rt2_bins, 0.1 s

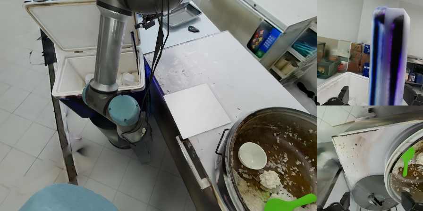R 378 -370 684, 48 -2 -88, 1 100 -2, 88. L 111 784 519, -97 -17 -16, -20 96 20, 88. Camera 62 2 1009, 12 47 -88, 97 -24 0

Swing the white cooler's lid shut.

0 128 128 128 128 128 128 0 127 124 127 134 129 131 0
